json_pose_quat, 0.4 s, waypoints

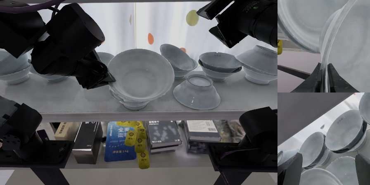R 174 -178 336, 99 14 4, 13 -70 -71, 59. L 128 84 189, 81 -30 -51, 6 -81 58, 5. Camera -241 -10 408, 81 3 -59, 3 -100 -1
{"right": {"position": [0.174, -0.178, 0.336], "rotation": [0.321, -0.657, 0.220, -0.646], "gripper": 0.059}, "left": {"position": [0.128, 0.084, 0.189], "rotation": [0.256, 0.852, 0.164, 0.425], "gripper": 0.005}}

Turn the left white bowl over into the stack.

{"right": {"position": [0.196, -0.175, 0.271], "rotation": [0.373, -0.651, 0.294, -0.593], "gripper": 0.060}, "left": {"position": [0.151, 0.083, 0.207], "rotation": [0.281, 0.823, 0.328, 0.369], "gripper": 0.000}}
